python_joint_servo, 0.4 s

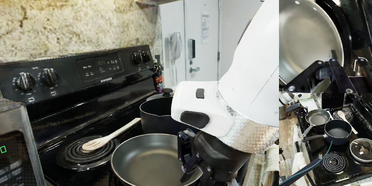R joints -18 1 57 -144 -55 149 19, 423 276 97, 44 -18 -88, -81 34 -47, 26. Camera 301 557 364, 61 -75 -26, -79 -61 -9
arm.servo_j([-0.313, 0.018, 0.989, -2.510, -0.966, 2.602, 0.323])
arm.gripper.move(0.026)

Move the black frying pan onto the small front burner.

arm.servo_j([-0.309, 0.056, 0.994, -2.477, -0.977, 2.564, 0.335])
arm.gripper.move(0.000)
